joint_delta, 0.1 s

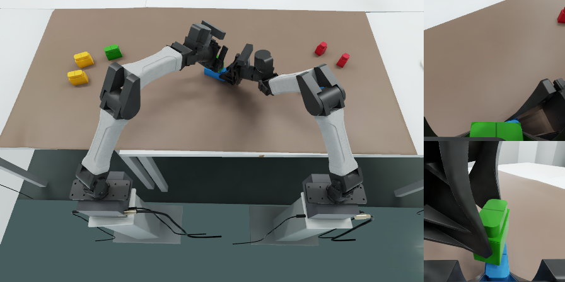R joints 29 142 89 39 -36 -7, 499 -21 24, 41 89 -19, 91 -42 -1, 28. L joints -37 138 119 -17 2 1, 509 16 82, 62 -52 -58, -64 -77 0, 60. Camera -222 18 860, 44 1 -90, 1 -100 0

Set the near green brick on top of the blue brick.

R500500500499500500472 L503499473531504502459
